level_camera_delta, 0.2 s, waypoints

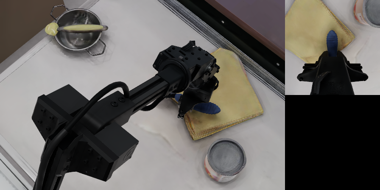R 86 744 314, 2 100 2, -40 3 -91, 21. Camera 790, 0 92 40, 100 0 0

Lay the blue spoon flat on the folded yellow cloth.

R530507493499536501479
